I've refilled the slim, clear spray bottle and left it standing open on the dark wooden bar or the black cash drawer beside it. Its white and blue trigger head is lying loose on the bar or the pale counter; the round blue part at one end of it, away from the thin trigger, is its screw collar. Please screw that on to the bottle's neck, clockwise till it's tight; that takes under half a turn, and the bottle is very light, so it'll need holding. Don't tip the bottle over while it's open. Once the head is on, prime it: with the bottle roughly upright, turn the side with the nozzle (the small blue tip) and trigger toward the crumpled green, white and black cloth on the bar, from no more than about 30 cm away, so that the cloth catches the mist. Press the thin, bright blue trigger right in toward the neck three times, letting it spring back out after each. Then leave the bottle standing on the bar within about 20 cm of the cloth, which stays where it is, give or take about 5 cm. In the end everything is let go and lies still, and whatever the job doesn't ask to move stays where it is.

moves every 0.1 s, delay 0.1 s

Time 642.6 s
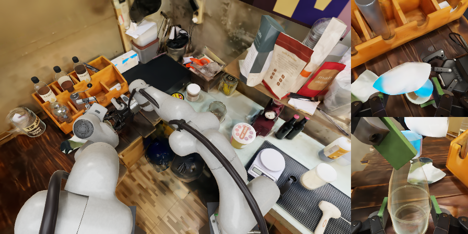C556 R404735388425524438436501577063e523669345 L401715392474574562593502537070e453618261

R500502500 L499502501500500499511
R500502500
R500502500 L504499500500500500460
R500502500 L506498500500500500460
R500502500 L507497500500500500460
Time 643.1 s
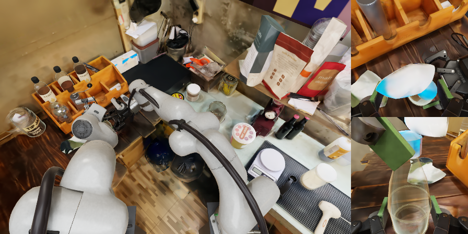C556 R404735388425524438436501577063e523669345 L401716392474574562593501537079e451617263

R500502500 L508497500500500500468
R500502500 L503499500500500500477e512506497
R500502499 L499500499499499500486e510505499
R500502500 L500500500500500500486
R500502500 L500500500500500500486
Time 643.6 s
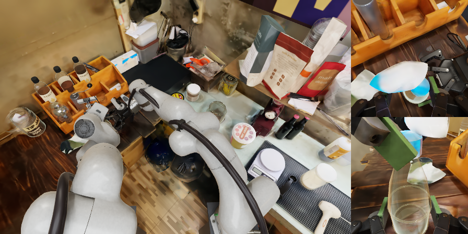C556 R404735388425524438436501577063e523669345 L403715392475574562593501537057e456620261

R500502500 Le502501500
R500502500 Le505502500
R500502500
R500502500
R500502500
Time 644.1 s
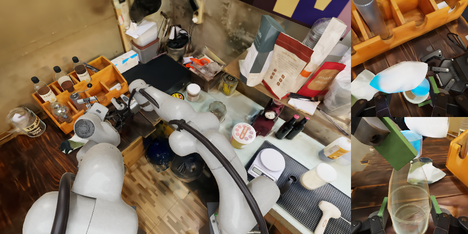C556 R404735388425524438436501577063e523669345 L403715392475574562593501537057e456620261

R500502500
R500502500 L497501500500500500529
L495503500500500500529
L493503500500500500529
L496503501500500499520
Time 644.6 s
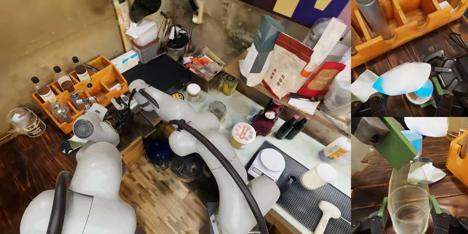C556 R404735388425524438436501577063e523669345 L401715392474574562593501537071e455619262

L500502501500500499511
L501501501
R500502500500500500522 L503490493
R500502500500500500522 L507482486
R500502500500500500522 L509472479
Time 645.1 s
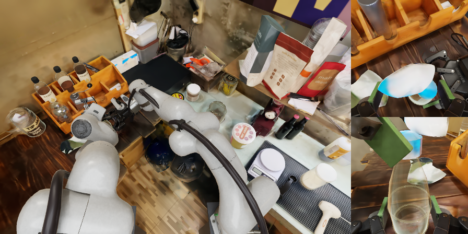C556 R404735388426524438436501577067e523669345 L401714391475574562593501537086e455621260

R500499500500500500515 L509470479e544550451
R499495501500500500506 L507475485e529540466
R508493507 L505474489
R517493514 L503471490
R519491515 L504471491
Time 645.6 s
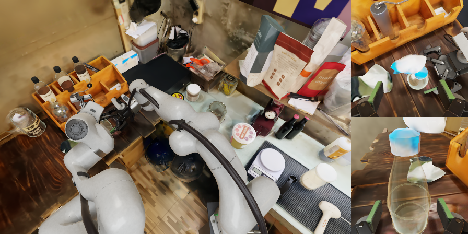C556 R406735390425524438436501577085e524669345 L404699383474574562593501537086e472640241

R523480517 L504474493
R524472519 L502475496
R521472516 L501482498
R512483508 L501494499
R501495499 L501503499
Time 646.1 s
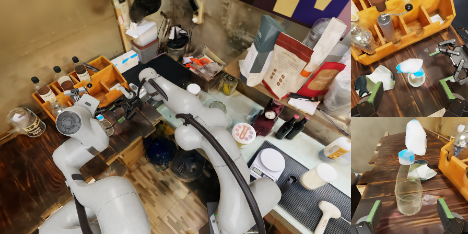C556 R417723399425524438436501577085e530665348 L405688381475574562593501537086e476647237

R499495499 Le506506503
R503492503 L502500501e507506503
R504492503
R504493501
R503493501 L502500501
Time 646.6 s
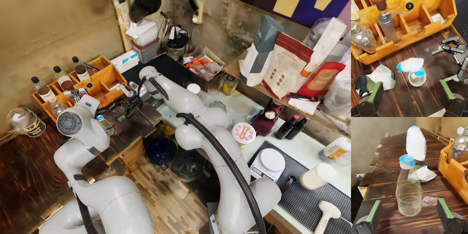C556 R418721400425524438436501577085e530663348 L405688381474574562593501538086e477649237

R502496501
hold
hold
hold
hold
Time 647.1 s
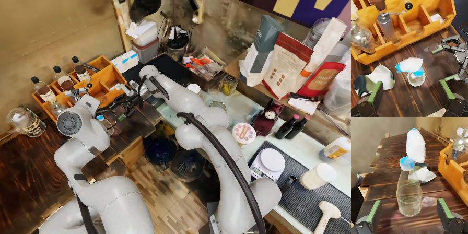C556 R418719400426524438436501577085e530663348 L405688381475574562593501537086e477649237

hold
hold
hold
hold
hold
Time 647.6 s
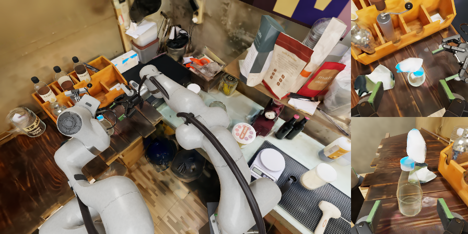C556 R418719400426524438436501577085e530663348 L405688381475574562593501537086e478649237

hold
hold
hold
hold
hold
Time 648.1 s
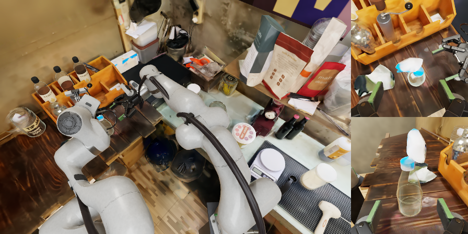C556 R418719400426524438436501577085e530663348 L405688381475574562593501537086e478649238

done
